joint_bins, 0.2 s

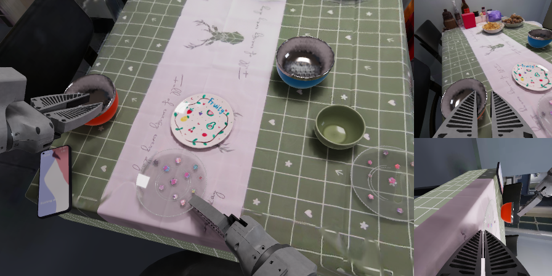R joints -63 -48 -38 -109 -69 16 -1, 356 57 18, 46 80 -38, 20 32 93, 2. L joints 80 28 -20 -136 -15 56 -23, 484 307 105, 74 -20 -64, -34 -93 -10, 29. Camera 229 -60 563, 43 21 -88, 25 -96 -11

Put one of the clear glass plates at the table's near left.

128 128 128 128 128 128 128 28 125 128 135 136 130 122 130 64
